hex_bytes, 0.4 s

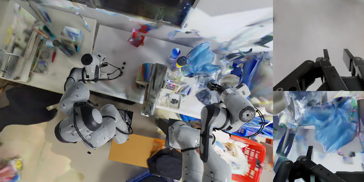R 486 967 120, 8 87 48, -98 0 18, 88. L -272 1260 294, 2 99 12, -100 3 -8, 30. Camera 1326, 0 100 8, 100 0 0

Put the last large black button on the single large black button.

8008008008008008000008F0CDF7D17C88C165AAA3
